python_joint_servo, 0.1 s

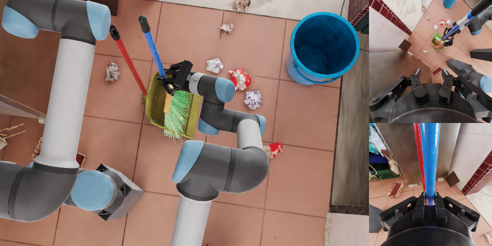R joints -152 -33 94 -169 -36 -67, 455 366 -653, -22 80 -56, 97 25 -1, 20. L joints -151 -94 84 -79 -92 51, 339 578 -192, 1 -4 -100, -37 -93 3, 60. Camera 148 15 987, 13 11 -99, 63 -78 0
right.servo_j([-2.657, -0.579, 1.633, -2.944, -0.626, -1.176])
right.gripper.move(0.020)
left.servo_j([-2.644, -1.639, 1.459, -1.380, -1.606, 0.884])
left.gripper.move(0.060)

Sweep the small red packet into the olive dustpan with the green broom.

right.gripper.move(0.000)
left.servo_j([-2.641, -1.635, 1.458, -1.381, -1.606, 0.885])
